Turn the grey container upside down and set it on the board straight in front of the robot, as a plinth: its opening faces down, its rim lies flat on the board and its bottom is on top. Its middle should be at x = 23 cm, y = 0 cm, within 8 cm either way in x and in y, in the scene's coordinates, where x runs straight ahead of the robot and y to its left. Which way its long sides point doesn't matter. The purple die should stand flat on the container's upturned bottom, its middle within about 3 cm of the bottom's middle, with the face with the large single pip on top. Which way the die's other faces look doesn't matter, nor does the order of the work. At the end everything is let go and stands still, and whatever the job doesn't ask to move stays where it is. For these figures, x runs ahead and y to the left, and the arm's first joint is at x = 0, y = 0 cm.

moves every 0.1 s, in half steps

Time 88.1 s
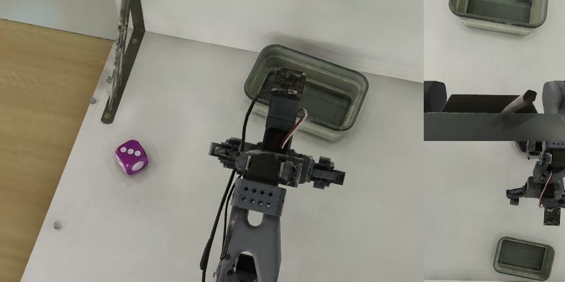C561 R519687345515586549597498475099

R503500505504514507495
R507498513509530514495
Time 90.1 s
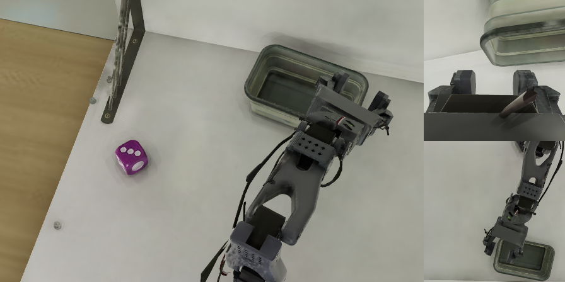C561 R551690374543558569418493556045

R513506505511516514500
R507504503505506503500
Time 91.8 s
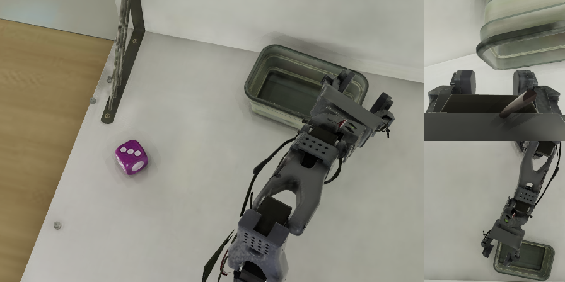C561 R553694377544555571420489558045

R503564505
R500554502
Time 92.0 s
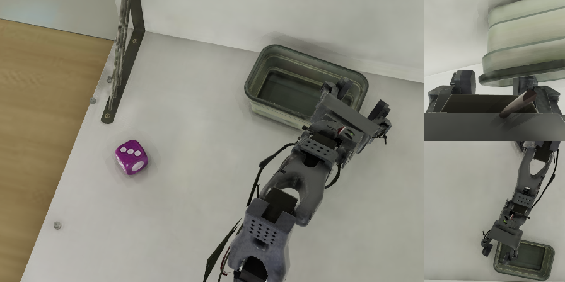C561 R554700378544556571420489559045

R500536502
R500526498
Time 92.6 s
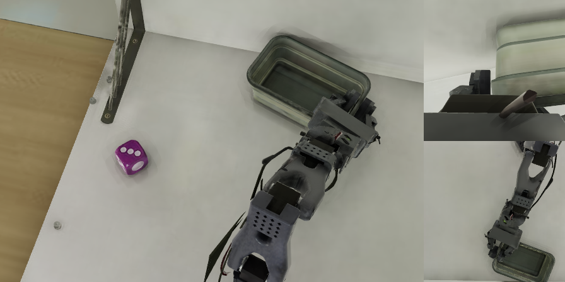C561 R553703378543555571419488558008

R500508498500502502491
R502510498498502502493
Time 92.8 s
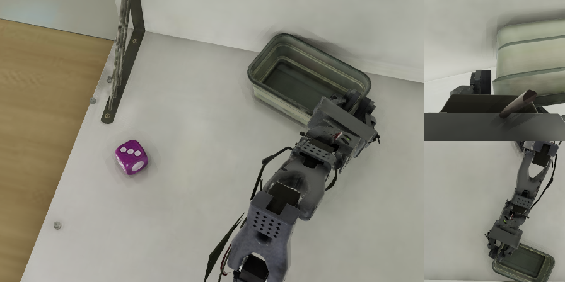C561 R553703378543555572419488558008

R502510498498502502493
R503508497499504504493
R502510498
R501510496
R501510496
R502510498
R502508498
R502508498
R503508497
R503496497
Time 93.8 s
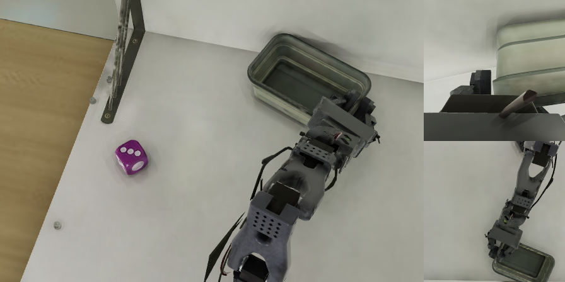C561 R553703378543555571419488558008

R503486495
R501460494498502500493
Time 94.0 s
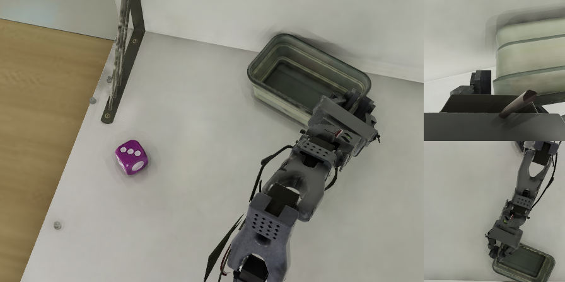C561 R553702378542557570420488558007

R503436495
R492420492499492486493
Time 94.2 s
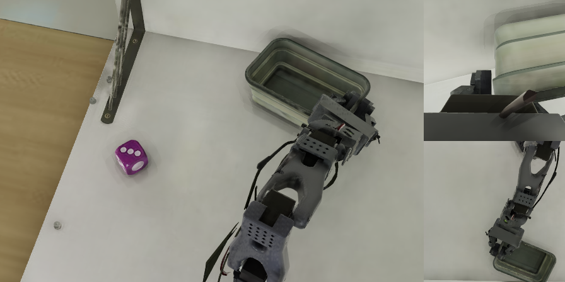C561 R552699375541562567419491558007

R482398494502480471493
R465388491501468459493
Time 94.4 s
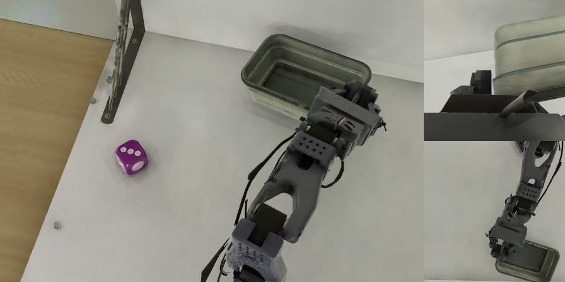C561 R550688374543557570414502551007

R454394486497460449493
R447396483496458446493
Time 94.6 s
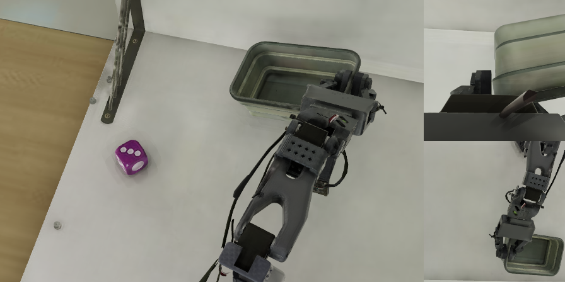C561 R546679372541553574409521535007

R447398481496458444493
R450408487498458437493
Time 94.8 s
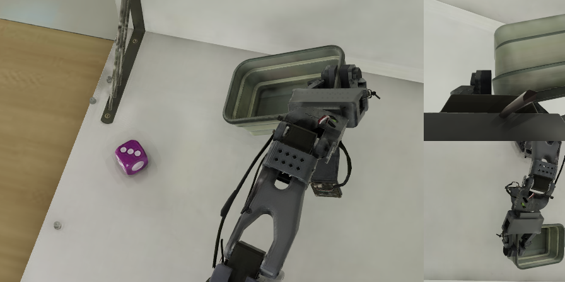C561 R540671370539548578411542519007

R451414492501456430493
R451440503497454423494
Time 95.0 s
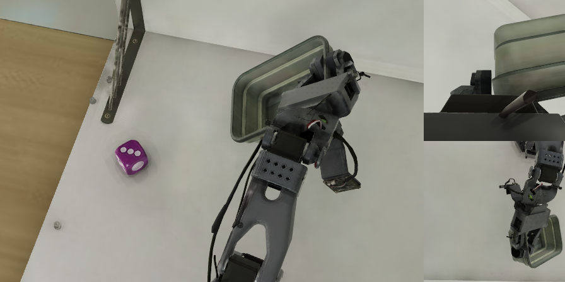C561 R536664370537540584425566502007

R451460511497452415494
R450474515498452410494
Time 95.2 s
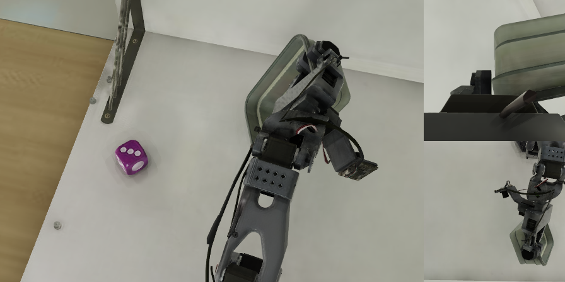C561 R531661371532532589452586487007

R450476515500456408494
R448482514501458405494
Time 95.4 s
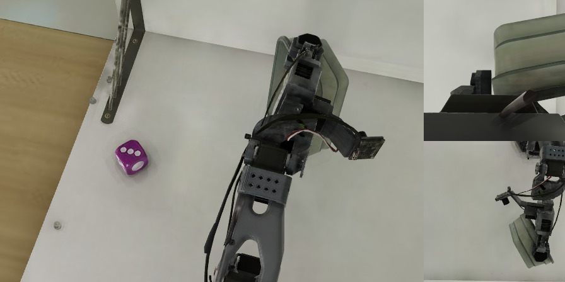C561 R526660372527524593488597479007

R445486512501462405494
R447498510502466409494
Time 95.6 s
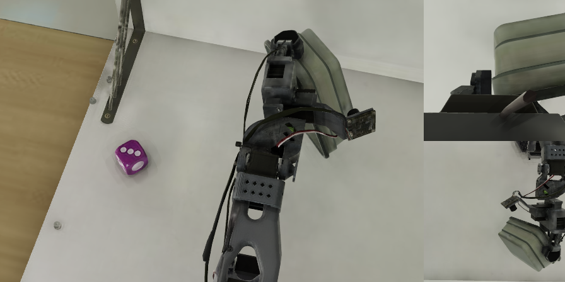C561 R521660374520517597527594478007

R450508507503468413494
R455538502501474424494
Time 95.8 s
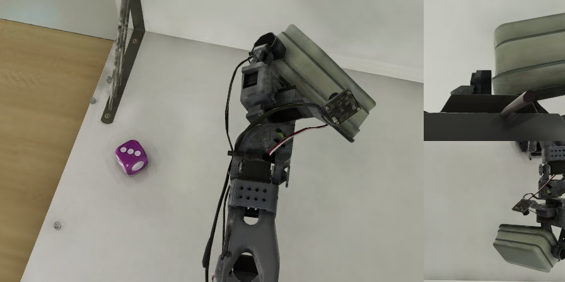C561 R516663374513513598558580482007

R459564499500476434493
R462584496497478439493
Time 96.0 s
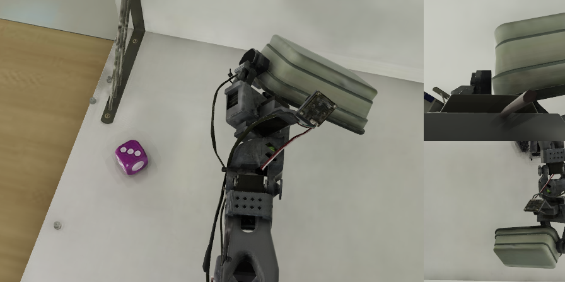C561 R512671374508512599577562487007

R464590496497478441494
R466592495496480446493
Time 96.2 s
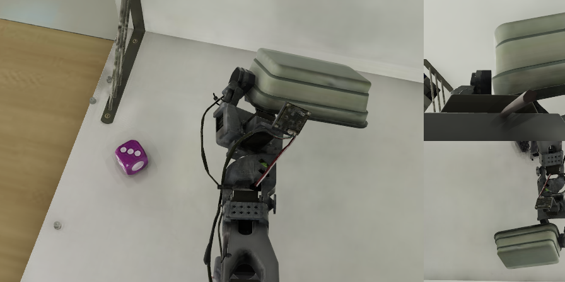C561 R509680373503511599590543493007

R466596495493480448494
R476572495496486462493
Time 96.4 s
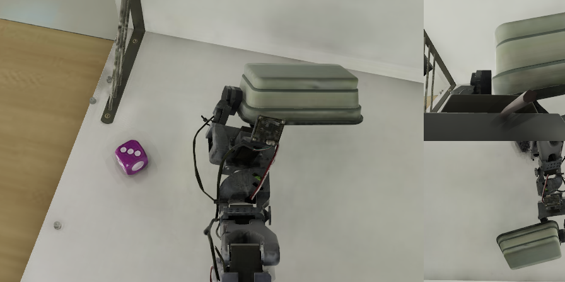C561 R506688373498512599597526498007

R483554496495490477494
R492524500498496490493
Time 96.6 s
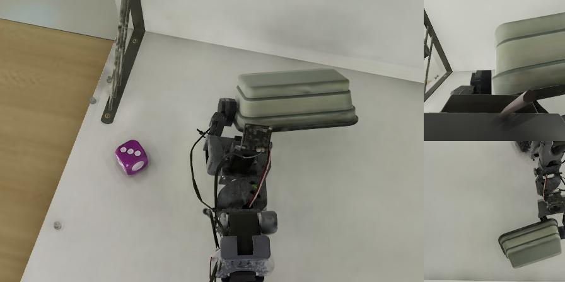C561 R505694372497515599598519500007

R496504501
R498494502
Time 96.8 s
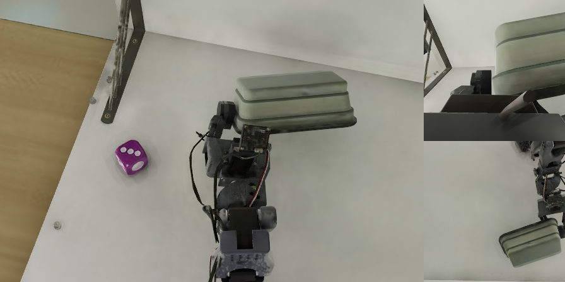C561 R505694372496516599598518501007

R497492503
R497492503
R497492505
R497492505
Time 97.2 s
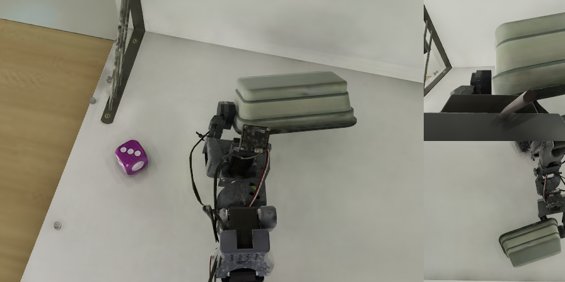C561 R505694372496516599598518501007

R497492503
R497490503
R497490503
R497492505
R497492505
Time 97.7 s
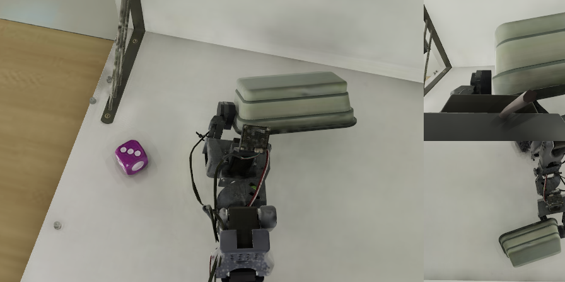C561 R505695372497516599598518500007

R497492503
R497488503506500501494
